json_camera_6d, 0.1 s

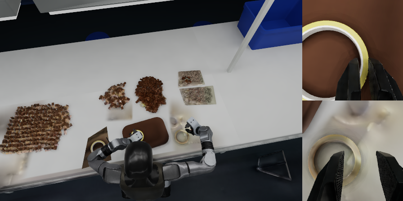R 241 181 1175, -41 0 91, 74 -59 33, 33. L -74 270 1192, 52 11 85, 53 74 -42, 8. Camera 1217, -1 -49 -87
{"right": {"position": [0.241, 0.181, 1.175], "rotation": [-0.535, -0.809, -0.243, 0.740, -0.588, 0.328], "gripper": 0.033}, "left": {"position": [-0.074, 0.270, 1.192], "rotation": [0.666, -0.669, -0.329, 0.531, 0.736, -0.420], "gripper": 0.008}}

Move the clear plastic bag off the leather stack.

{"right": {"position": [0.240, 0.181, 1.175], "rotation": [-0.535, -0.809, -0.243, 0.740, -0.588, 0.328], "gripper": 0.034}, "left": {"position": [-0.078, 0.252, 1.170], "rotation": [0.657, -0.678, -0.329, 0.538, 0.728, -0.425], "gripper": 0.000}}
